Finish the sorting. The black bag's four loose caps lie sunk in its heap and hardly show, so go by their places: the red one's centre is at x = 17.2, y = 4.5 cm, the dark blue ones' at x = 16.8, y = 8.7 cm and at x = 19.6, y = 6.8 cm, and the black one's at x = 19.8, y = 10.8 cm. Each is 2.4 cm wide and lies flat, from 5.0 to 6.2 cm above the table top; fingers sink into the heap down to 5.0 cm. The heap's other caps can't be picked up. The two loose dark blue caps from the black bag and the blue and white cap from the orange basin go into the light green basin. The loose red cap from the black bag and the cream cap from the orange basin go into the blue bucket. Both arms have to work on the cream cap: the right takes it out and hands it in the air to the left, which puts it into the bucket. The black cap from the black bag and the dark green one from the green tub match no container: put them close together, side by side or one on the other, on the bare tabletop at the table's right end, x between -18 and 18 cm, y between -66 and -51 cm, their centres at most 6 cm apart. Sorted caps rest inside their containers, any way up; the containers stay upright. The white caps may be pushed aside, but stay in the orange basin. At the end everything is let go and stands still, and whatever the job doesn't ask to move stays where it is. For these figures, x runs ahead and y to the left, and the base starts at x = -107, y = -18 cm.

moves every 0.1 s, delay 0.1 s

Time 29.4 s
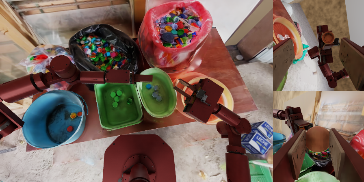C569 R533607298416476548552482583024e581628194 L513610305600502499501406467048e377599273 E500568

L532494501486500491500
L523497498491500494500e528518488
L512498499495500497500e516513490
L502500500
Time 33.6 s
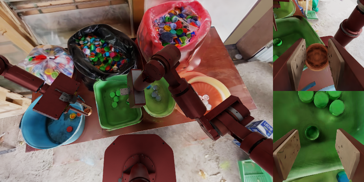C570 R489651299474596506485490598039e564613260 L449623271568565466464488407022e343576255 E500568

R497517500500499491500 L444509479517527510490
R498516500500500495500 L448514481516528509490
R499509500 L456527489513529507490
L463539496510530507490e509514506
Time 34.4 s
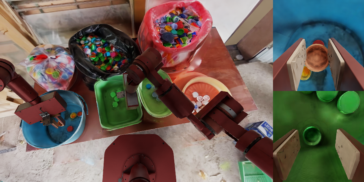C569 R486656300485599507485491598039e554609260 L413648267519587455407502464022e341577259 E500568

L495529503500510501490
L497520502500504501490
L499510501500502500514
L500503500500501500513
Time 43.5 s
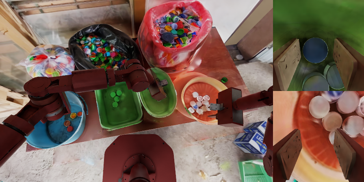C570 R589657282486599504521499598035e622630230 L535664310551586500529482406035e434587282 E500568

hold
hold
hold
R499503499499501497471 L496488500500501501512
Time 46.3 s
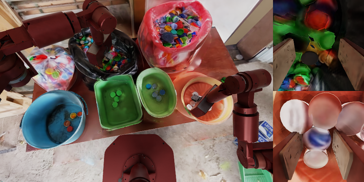C570 R576666290501600500569500573032e603632237 L457646343488599495466491406047e419561294 E500568

hold
L498507500500500500488
L496513499500500500488
R499500500500500500476 L496515499
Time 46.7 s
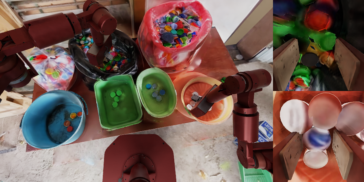C570 R576666290501600500569500573032e603632237 L457649342488599495466491406035e419563294 E500568

R500500500500500500476 L497516500
R500500500500500500487 L498512500
R500500500500500500487 L499508499
R500500500500500500487 L500504500500500500474
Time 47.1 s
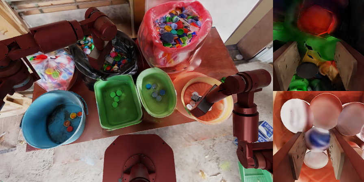C570 R576666290501600500569500573023e602632237 L456654342488599495466491406035e419565293 E500568

L500502500500500500474
L500501500500500500487
L500500500500500500487
L500500500500500500487
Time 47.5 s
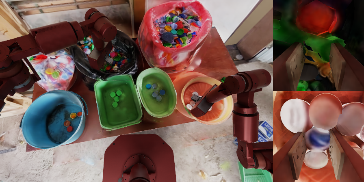C570 R576666290501600500569500573023e602632237 L455654342488599495466491406023e419566293 E500568

hold
L503490498500499500490
L506480496500497499490
L519476488501491497490
L531476479502487496490
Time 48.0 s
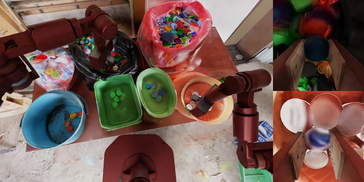C570 R576666290501600500569500573023e602632237 L459649340489599495470492405023e419563293 E500568

L538477473502484496490
L543479469502482495490
L545483468501481494490
L546487467500481494490
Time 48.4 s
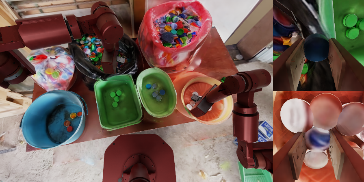C570 R576666290501600500569500573023e602632237 L478639327498600495501496400023e419558294 E500568

L547495467500481494490
L548502466500481493490
L549508468500482493490
L549512469499483494490e527504493
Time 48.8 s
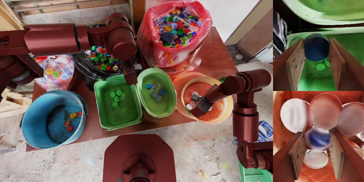C570 R576666290501600500569500573023e602632237 L499639313510599497531494405023e425559293 E500568

L547518468498482494490e527507492
L544523468498483494490
L536529469498484494490
L529533470497484494490
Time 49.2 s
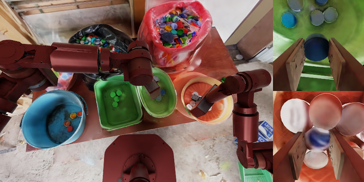C570 R576666290501600500569500573023e602632237 L517647302518598498553488416023e434563290 E500568

L521531475497487496490
L515527480498490497490
L509521489499495498490
L504516495499498499490
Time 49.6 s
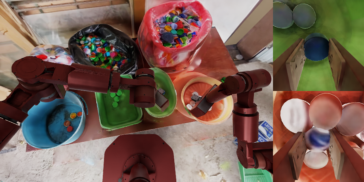C570 R576666290501600500569500573023e602632237 L525659293524597499566482427023e438571287 E500568

L501508498500499499514
L500502500500500500512
hold
hold
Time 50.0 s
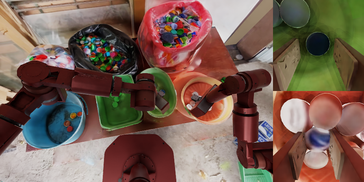C570 R576666290501600500569500573023e602632237 L526663292525597498567481428035e439574285 E500568

hold
hold
R497489501501499501490 L499488503500500500511
R494478502501497501490 L498476506500500500511
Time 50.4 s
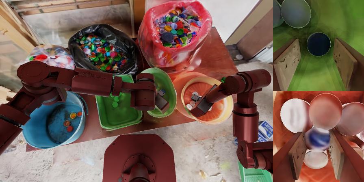C570 R576665291500600500568499573023e601631238 L526661292525597498567482428043e439572286 E500568

R479471507504490504490 L492466519501501502500
R464468512507483507490 L486459529501502503500
R454470514507479508490 L477460535501501504500
R449473515508478508490 L469463537501500504500
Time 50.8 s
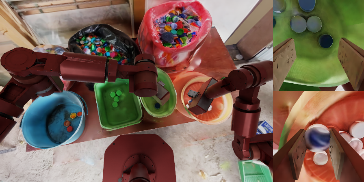C570 R565653294492600506554499584023e597629245 L522647300522598498565484426045e436564289 E500568

R447480515507477508490 L459472535500499504500
R446486514505477507490 L451481534499499504500
R449501513503478506490 L448487533499499504500
R451515512501479506490 L447490534500499505500
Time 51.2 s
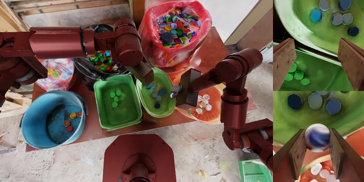C570 R542646300478597509521495598023e589625252 L503636315515599498567488426045e425557293 E500568

R455524511498481505490 L448495534500499505500
R457528511497481505490 L448498535500499504500
R464526508497485505490 L449503535500499504500
R471522506498488504490 L448508535500498504500
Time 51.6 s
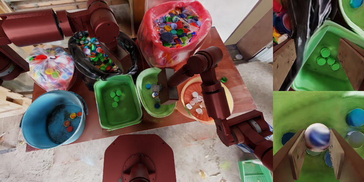C570 R523657304469595499492499600023e583623255 L480635329509600498567492426045e413555295 E500568

R483517504499493502490 L450512533501498504500
R493514502499498501490 L451515532501499504500
R498508500500499501514 L458516527
R499502500500499500512 L466516522501499502500
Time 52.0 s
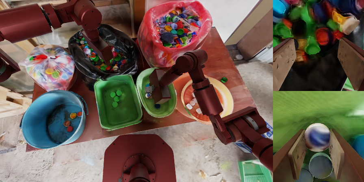C570 R516664305467594494483500599026e581622257 L458640343503600499568497427045e406557295 E500568

L479516514
L489516507
L495509502
L499502500
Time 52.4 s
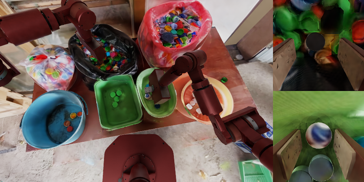C570 R516665305467594494482500598035e581622257 L450646348501600500569499427045e404561294 E500568

hold
hold
L499507500500500500494
L498514500500500500494
L498515499
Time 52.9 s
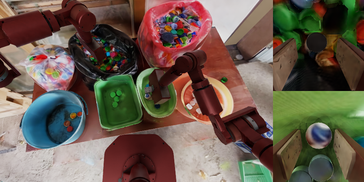C570 R516665305467594494482500598035e581622257 L449649348501600500569499428041e404562294 E500568

L499514499
L500511500
L500508500
L500504500500500501469
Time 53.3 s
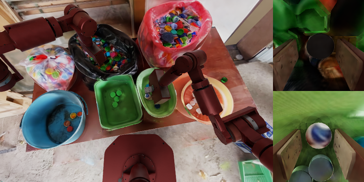C570 R516665305467594494482500598035e581622257 L448654348501600499569499428040e405565294 E500568

L500502500500500501469
L500501500500500500488
L500500500500500500488
L500500500500500500488
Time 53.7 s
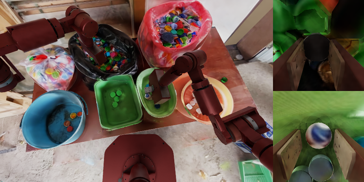C570 R516665305467594494482500598035e581622257 L448655349501600500569499428022e405565294 E500568

hold
R501489499500499502514 L504490497499501497490
R501478499500497504514 L508480494498502495490
R502474499500493511500 L521475486496504485490
R504473498500489517500 L532474478493506476490
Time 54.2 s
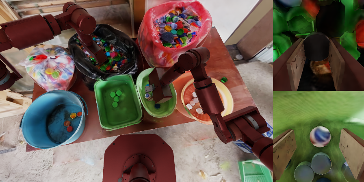C570 R515656305459591492476498597049e583622257 L454648345512599496565489425022e401565293 E500568

R506471497502487522500 L537475473492506472490
R506469495503486526500 L540476470493506470490
R505466494504487527500 L541474468494506469490
R504465493506488527500 L540474468494506469490
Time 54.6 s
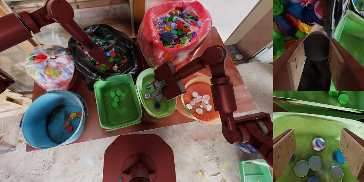C570 R517643303431571483459481589048e589624256 L472637333553583484544456422022e389571289 E500568

R504465493508489528500 L541472467495505468490
R504465493509491528500 L541471465496504468490
R505466492509493528500 L540471464497503468490
R505465492510494528500 L540471464497502468490
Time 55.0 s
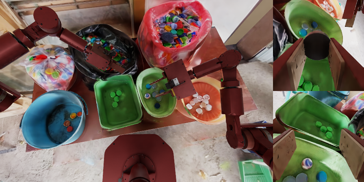C570 R519629300412543478458455579048e593626251 L488625320582552477516440421022e383584283 E500568

R505465492511496528500 L538472463497501470490
R505465492511497528500 L537471464498500470490
R505468493511499526500 L532475469498500474490
R505471494510500524500 L527480472498500479490e516529479
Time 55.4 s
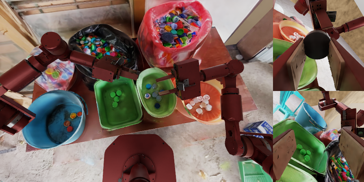C570 R521614297403507476479429567048e591628246 L503613306596511476487439422022e385601272 E500568

R503477495508501520500 L520485479499499485490e513520484
R502482496506502516500 L514489485499499490490
R498488498504501510500 L507494493500500495490
R494494500503501506500 L501499499
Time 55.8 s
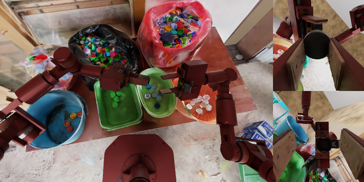C570 R522605295404482477501419559048e587628242 L511606299597491477475443422022e391610265 E500568

R497497500501501503500 L500500500
hold
hold
hold
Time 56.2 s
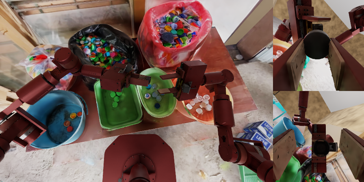C570 R521604294405479477504418558048e585628241 L512606298597490477475443422022e391611265 E500568

hold
R492500504500500500493
R485501507501500500493
R483501508
R482501508
R486500505
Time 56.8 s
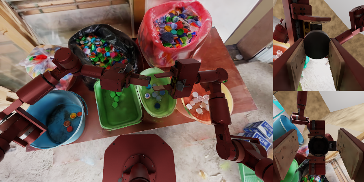C570 R514604297405478477505418557042e583627243 L512606298597490477475443422022e391611265 E500568

R490500503
R495501501500500500467
R498500500500500500467
R499500500500500500487
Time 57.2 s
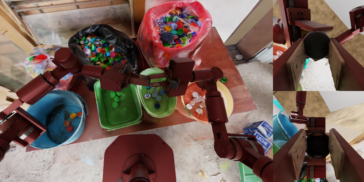C570 R512604298405478477505418557023e581626244 L512606299597490477475443422022e391611265 E500568

R500500500500500500487e505501501
R500500500500500500487e505501501
hold
hold
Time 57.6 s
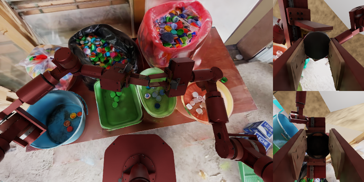C570 R512604298405478477505418557023e582627244 L511606299597490476475443422022e391611265 E500568

hold
L499499500500500500517
L499500500500500500517
L490501503499501501500
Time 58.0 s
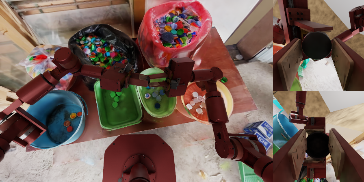C570 R512604298405478477505418557023e582627244 L511606298597490476475443422035e391610265 E500568

L481502506499501502495
R512502500499500498490 L469502510496504507535
R524504500497499496490 L460502513493508512539
R537513506494499490490 L462501512494508512515
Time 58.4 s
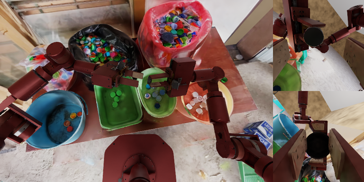C570 R516605298405481477502420559024e586627245 L500606301595497470475436428075e386605268 E500568

R546521511491500485490 L466500511495506511500
R551525515489501482490 L474500508497505509500
R554527516488502481490 L481499505498504506500
R556526516488504481490 L491499503498502503500
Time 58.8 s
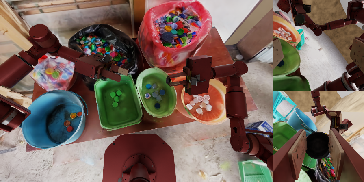C569 R531613304402499480486430570024e595625249 L485605305592507461477429434075e377596276 E500568

R555526516488504481490 L498500501
R555526516488505481490
R555524515489507481490
R556524514489508481490
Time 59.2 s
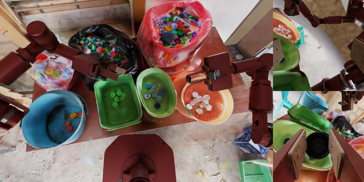C569 R555624311404524485475450583023e612622253 L484605306591508460478428435075e377595277 E500568

R556525515488509482490
R557525515489511482490
R556523515489511482490
R556523515490512483490
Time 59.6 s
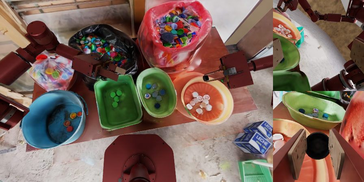C569 R579635317413548492477473594023e626616256 L484605306591508460478428435075e377595277 E500568

R556523515491514483490
R556526513491515483490
R555528513492515484490
R551529512493515485490
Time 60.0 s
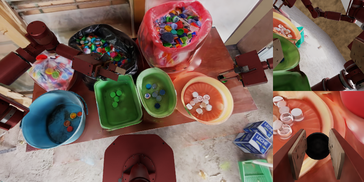C570 R606648325427569500492492599023e640612257 L487607305592508461479428434075e380596274 E500568

R549529510493515486490
R539526507495513489490
R531524506497511491490
R518519504498506495490
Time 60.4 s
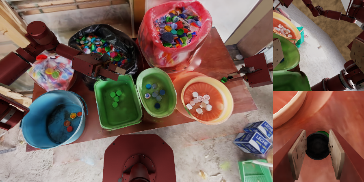C570 R625659330443582508512499599023e645609257 L487607305592508461479428434075e380596274 E500568

R508515502499502498490
R503508501500501499514
R501502500500500500512
hold
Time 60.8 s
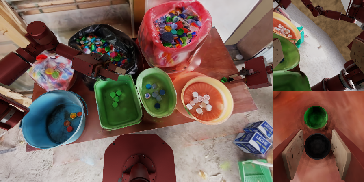C570 R629665330446584509517501599033e646609256 L487607305592508461479428434075e380596274 E500568

hold
hold
hold
R500487500
R500475500
